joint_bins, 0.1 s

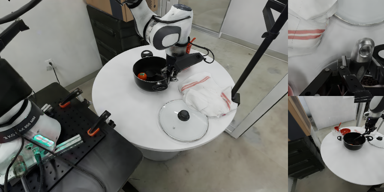R joints -13 42 -4 -111 7 153 -92, 579 -181 132, 0 0 -100, -94 35 0, 39. Camera 73 -434 650, 49 43 -76, 63 -78 -4

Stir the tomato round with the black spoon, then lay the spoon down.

128 128 128 128 128 128 128 0
